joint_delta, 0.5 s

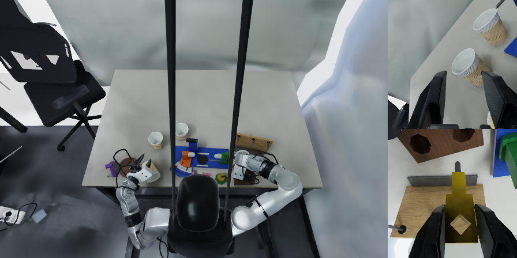R joints -114 -79 116 -24 -26 -7 53, 306 -189 121, 45 -16 -88, 27 96 -4, 25. L joints 7 22 40 -29 7 -3 -58, 270 234 153, 93 -31 -18, -34 -64 -69, 35. Camera -117 3 1061, 51 3 -86, 3 -100 -2

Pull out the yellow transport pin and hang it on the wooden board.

R530482527644415393351489 L500500500500500500500501
